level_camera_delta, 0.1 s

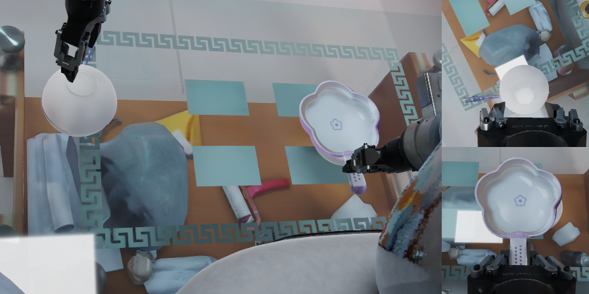R 439 755 399, -3 97 26, 99 0 13, 28. L -15 709 496, 2 100 2, -30 3 -95, 67. Camera 878, 24 85 46, 96 -27 0

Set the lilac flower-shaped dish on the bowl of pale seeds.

R518510509500504500472 L500500500500500500501
